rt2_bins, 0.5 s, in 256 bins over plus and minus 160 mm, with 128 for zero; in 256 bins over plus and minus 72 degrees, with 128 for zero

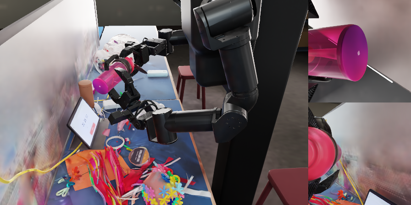R 301 -144 335, 62 77 -16, -14 -10 -99, 79. L 348 -83 330, 55 -64 53, -40 35 85, 103. Camera 242 907 765, -7 -86 -50, -100 8 0

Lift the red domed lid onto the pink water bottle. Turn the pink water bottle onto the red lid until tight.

0 128 127 128 128 128 128 84 128 129 127 128 128 128 1
